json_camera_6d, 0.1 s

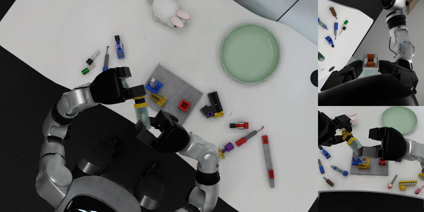R -41 39 1098, -72 -55 42, -61 20 -77, 23, tips -10 59 134, -11 91 131, -47 33 64. L -52 -37 1094, 70 -2 71, 71 -5 -70, 19, tips 4 69 123, 7 95 130, 44 39 55. Camera 1392, 0 -7 -100
{"right": {"position": [-0.041, 0.039, 1.098], "rotation": [-0.340, 0.811, 0.476, -0.607, 0.197, -0.770], "gripper": 0.023, "thumb": [-0.010, 0.059, 0.134], "index": [-0.011, 0.091, 0.131], "middle": [-0.047, 0.033, 0.064]}, "left": {"position": [-0.052, -0.037, 1.094], "rotation": [-0.055, -0.998, 0.020, 0.709, -0.053, -0.703], "gripper": 0.019, "thumb": [0.004, 0.069, 0.123], "index": [0.007, 0.095, 0.130], "middle": [0.044, 0.039, 0.055]}}

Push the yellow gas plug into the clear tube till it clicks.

{"right": {"position": [-0.041, 0.039, 1.098], "rotation": [-0.342, 0.810, 0.476, -0.606, 0.197, -0.771], "gripper": 0.000, "thumb": [-0.010, 0.059, 0.134], "index": [-0.011, 0.091, 0.132], "middle": [-0.047, 0.033, 0.064]}, "left": {"position": [-0.051, -0.034, 1.095], "rotation": [-0.047, -0.999, 0.016, 0.716, -0.045, -0.696], "gripper": 0.000, "thumb": [0.004, 0.069, 0.123], "index": [0.007, 0.095, 0.130], "middle": [0.044, 0.039, 0.055]}}
